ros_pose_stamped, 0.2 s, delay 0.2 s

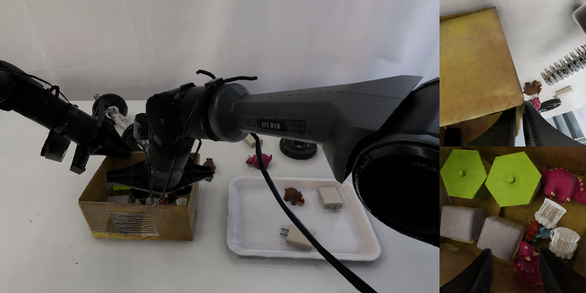R 352 99 78, 27 28 -92, 28 -94 -20, 41. L 458 183 95, 17 -66 -73, 96 -5 27, 6. Camera -8 -16 457, 80 1 -60, 0 -100 -1
right_pose: {position: {x: 0.3521, y: 0.0991, z: 0.0784}, orientation: {x: -0.972, y: -0.127, z: -0.154, w: 0.125}}
right_gripper: {position: 0.0406}
left_pose: {position: {x: 0.4584, y: 0.1835, z: 0.0950}, orientation: {x: 0.708, y: 0.604, z: -0.160, w: 0.329}}
left_gripper: {position: 0.0058}

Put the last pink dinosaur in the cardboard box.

right_pose: {position: {x: 0.3793, y: 0.0703, z: 0.1445}, orientation: {x: -0.961, y: -0.182, z: -0.165, w: 0.126}}
right_gripper: {position: 0.0470}
left_pose: {position: {x: 0.4585, y: 0.1834, z: 0.0948}, orientation: {x: 0.709, y: 0.603, z: -0.160, w: 0.329}}
left_gripper: {position: 0.0011}
